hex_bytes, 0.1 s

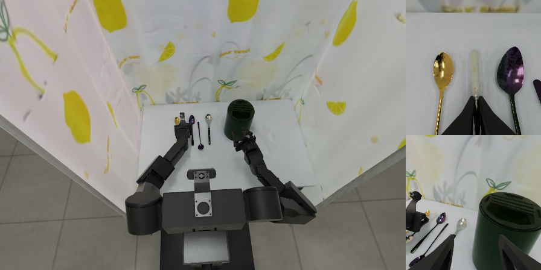R 156 1056 632, -36 12 92, 93 -4 37, 50. L -133 1261 794, -4 65 76, 100 -1 6, 6. Camera 1287, -1 87 50, 100 2 0

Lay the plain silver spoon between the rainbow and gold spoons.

8038497F67C178D82E7E57DD80681F8058037F6FFF
